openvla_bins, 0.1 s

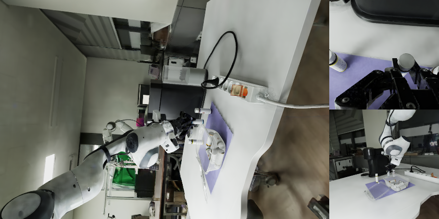R 131 58 868, 72 -17 67, 10 -93 -35, 22. Camera 310, -99 -7 -10

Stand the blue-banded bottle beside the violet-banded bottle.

128 128 128 128 128 128 0
